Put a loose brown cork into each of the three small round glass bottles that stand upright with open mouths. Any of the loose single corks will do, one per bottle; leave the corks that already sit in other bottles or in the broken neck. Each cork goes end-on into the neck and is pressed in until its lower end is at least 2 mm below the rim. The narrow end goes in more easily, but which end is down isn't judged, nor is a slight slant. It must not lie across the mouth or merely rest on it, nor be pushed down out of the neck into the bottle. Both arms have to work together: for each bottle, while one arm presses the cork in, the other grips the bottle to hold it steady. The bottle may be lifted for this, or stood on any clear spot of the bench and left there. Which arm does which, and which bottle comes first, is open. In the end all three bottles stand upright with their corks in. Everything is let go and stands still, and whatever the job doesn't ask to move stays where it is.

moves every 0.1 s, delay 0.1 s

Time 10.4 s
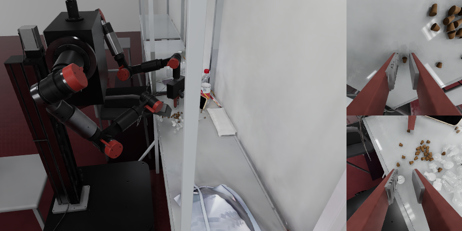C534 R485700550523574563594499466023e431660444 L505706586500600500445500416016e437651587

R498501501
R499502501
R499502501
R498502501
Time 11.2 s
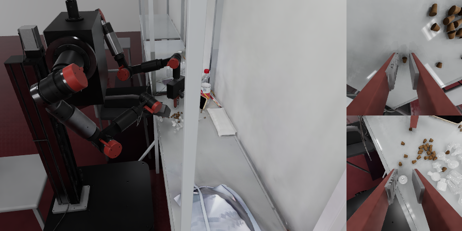C534 R484701550523574563594499466023e430660444 L505706586500600500445500416016e437651587

hold
R500502502 L500502499
R499504503 L500505499
R498505503 L500506499
R498505502 L500506499
R499506501 L501506500
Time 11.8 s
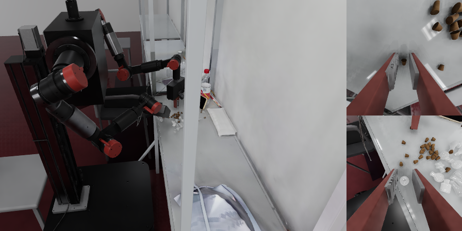C534 R484703551523574563594499466023e430660445 L505708586500600500445500416016e437651587

R499507501 L500507500500499501500
R500504500 L500504500
hold
R500500500500500500484 L500500500500500499490
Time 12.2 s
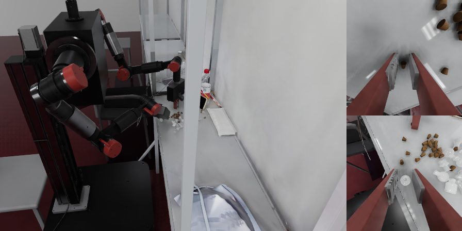C534 R484705552523575562594499466023e430660444 L505711586499600500446499416015e437651587

R500500500500500500484 L500500500500500499490
R500500500500500500493
hold
hold
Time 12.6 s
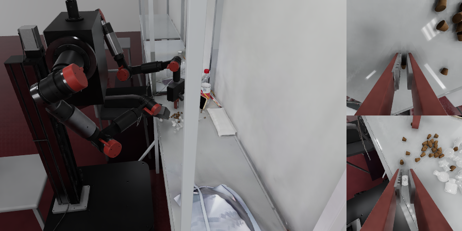C534 R484705552523575563594499466009e430660445 L505711586500600499446500416007e437651587

hold
R502494500 L502494498
R504489500 L503489497
R503492500 L502491498
R501491500 L501490499
R500488500 L500487500
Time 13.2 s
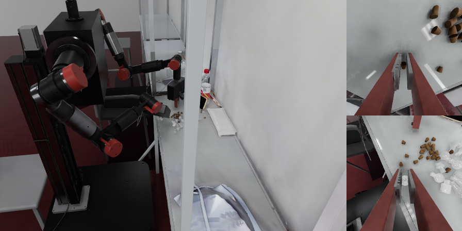C534 R484702551523575562594500466009e431660445 L506708585500600499446500416007e438651587

R500487500 L500487500
R500493500 L500493500
hold
hold
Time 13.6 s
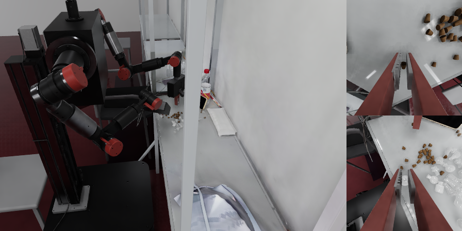C534 R484698552523575563594500466009e431659446 L506704585500600499446500416007e438650586

hold
R501500495 L499498494497502499500
R502500491 L498497488494504498500
R503500489 L497496487492504498500
R503500489 L497496488493504498500
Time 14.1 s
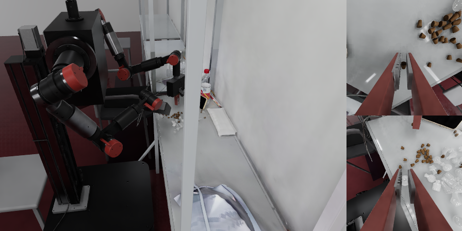C534 R485697550523574563594500466009e431660444 L506702582503600494443497418007e437651586

R503500490 L498496488493504497500
R503500489 L497497487493504497500
R502501489 L496497486493504497500
R502501490 L497497487493503497500
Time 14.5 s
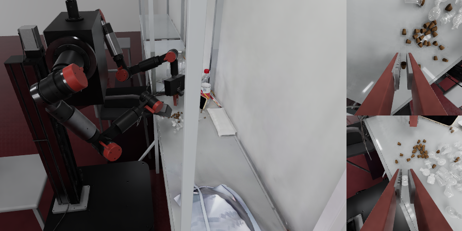C534 R486697545523574563594500466009e431661441 L504700577506598483438490422007e435652585

R503500490 L498498488493503497500
R503500489 L497498486493504496500
R503500489 L496498486493504496500
R502501490 L497498487493504497500
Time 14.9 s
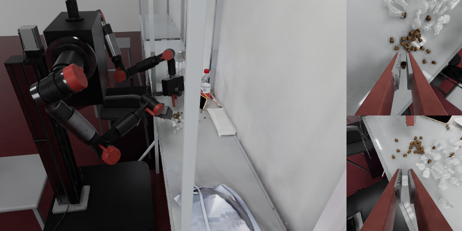C534 R487697540523574563594500466009e431662437 L503699570510595471432485428007e431654584

R502501490 L497499487493504497500
R503500489 L497499487493504496500
R503500488 L497499486493503496500
R503500490 L497499487494503496500
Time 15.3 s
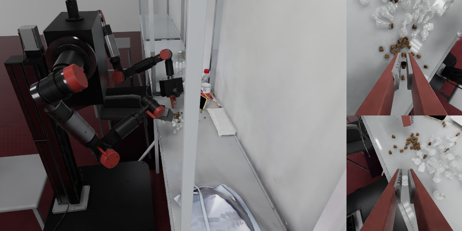C534 R488697535523574563594500466009e431663434 L501699565513591460427482434007e427656583

R503501490 L497499487494504496500
R502501489 L497499486493504496500
R502501488 L497499486493503496500
R503501490 L496499488494503496500
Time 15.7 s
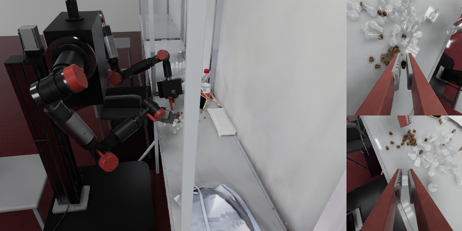C534 R489698530523574563594500466009e431664430 L500698559516586451422480440007e423657582

R503502491 L497499488494503496500
R502503490 L497499487493503496500
R502506491 L497498486493503495500
R502508493 L497498487494503495500
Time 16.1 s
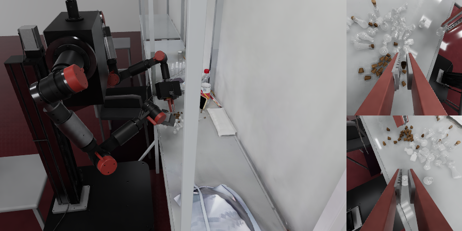C534 R490699527523574563594500466009e431664427 L499697554519580443419480445007e420659581

R501509496 L497499487494503495500
R500511498 L497499487493503495500
R500508499 L497499490495502497500
R500506499 L498499493497501498500
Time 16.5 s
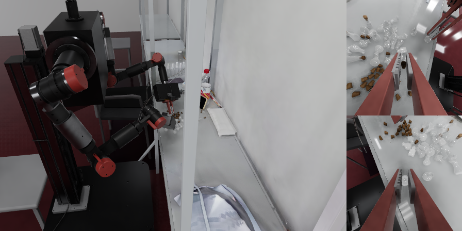C534 R491702525523574563594500466009e430665425 L498697548522572434415481451007e415660580

R500505500 L498499490495502496500
R500504500 L497499487493503495500
R500503500 L496498486493503495500
R500503500 L497498488494502495500
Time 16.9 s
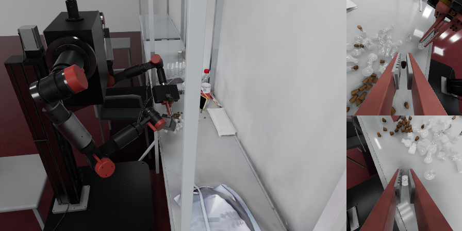C534 R491704525523574563594500466009e430665425 L497696544523566428412483456007e413661580

R499502500500500500531 L497499488494502495500
R499500500500500500531 L497499487494502495500
R500500501506500498522 L497499487494502495500
R500500501513500496510 L497498487494502494500
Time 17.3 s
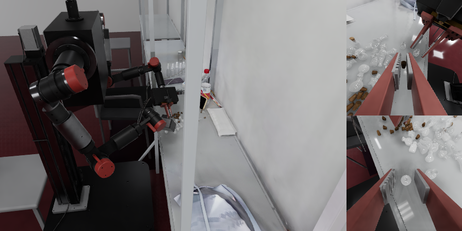C534 R491704525524573564594499466035e429665424 L496695538526557422409486460007e409661579

R500501499514500495500 L497498487494502494500
R500502499514500495500 L497499487494502495500
R500501499514500496500 L497499488494502495500
R500500499513501496500 L497498488494502495500
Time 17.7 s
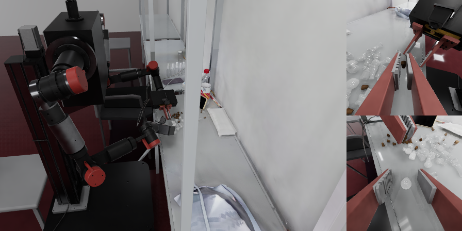C534 R491704526528555578594499467040e423666414 L494695532528547416407491464007e406662578

R500501499508501498500 L498499493496501497500
R500502499507500499500 L499499494497500497500
R500500500509500497500 L498498492496501496500
R501500499509501497500 L498499492496501497500
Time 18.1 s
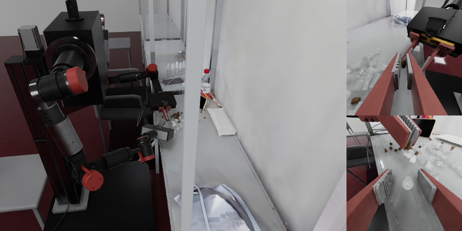C534 R491705526531541586594499467040e421666408 L493694528529539412406495467007e403662577

R500500499508500498500 L499499492496500497500
R500500499508500499500 L498499493497501497500
R500500500507501499500 L498500494497501497500
R500500500507501499500 L499500495497500497500
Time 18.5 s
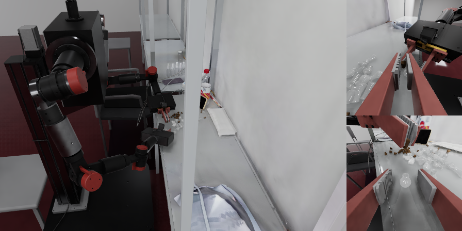C534 R491706525532530590594499466040e419666408 L493694525529533410405498468007e402662577

R500500500504500500500 L499500497
R500501501 L499501497
R500502501 L499502496499500499500
L499502497
